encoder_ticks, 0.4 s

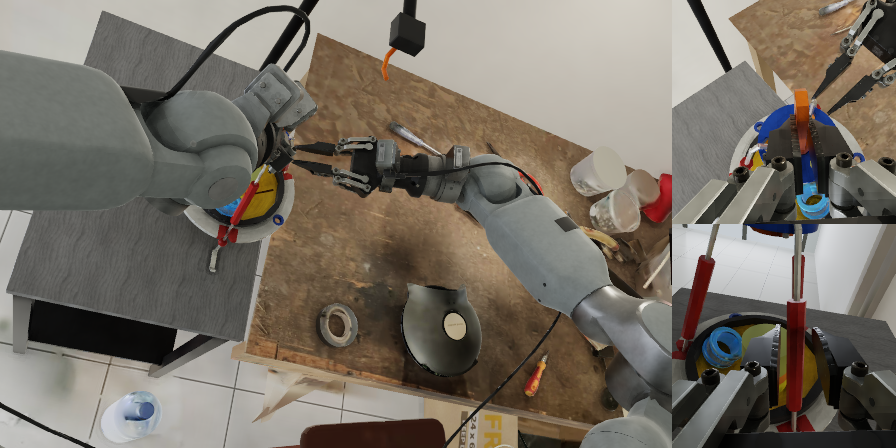R joints 15 49 -78 63 73 30 -60, 537 -29 169, -1 96 -29, 99 6 16, 23. L joints -49 -40 88 -122 -117 20 -32, 510 35 253, 57 -41 -71, -59 -81 0, 6. Camera 82 235 926, 40 -37 -84, 11 -89 44
2220,2601,1161,2761,2874,2390,1360,23,1487,1598,3051,657,715,2276,1688,6

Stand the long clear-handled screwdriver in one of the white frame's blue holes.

2204,2583,1203,2758,2856,2378,1338,24,1487,1598,3051,657,715,2276,1688,0
